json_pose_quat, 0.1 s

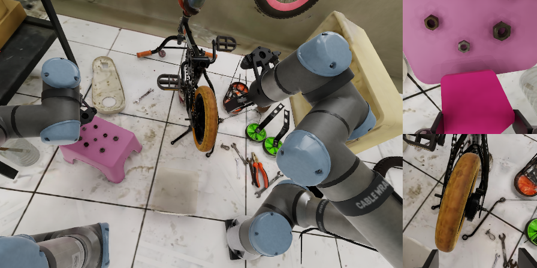R 357 -247 371, 33 10 -94, 34 -94 1, 88. L 440 330 174, 21 36 -91, -82 58 4, 77. Camera -3 2 850, 47 -21 -86, -10 -98 19
{"right": {"position": [0.357, -0.247, 0.371], "rotation": [0.023, -0.970, -0.171, -0.172], "gripper": 0.088}, "left": {"position": [0.440, 0.330, 0.174], "rotation": [0.182, -0.446, 0.869, 0.117], "gripper": 0.077}}

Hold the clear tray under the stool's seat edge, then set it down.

{"right": {"position": [0.302, -0.164, 0.320], "rotation": [0.020, -0.948, -0.299, -0.106]}, "left": {"gripper": 0.037}}
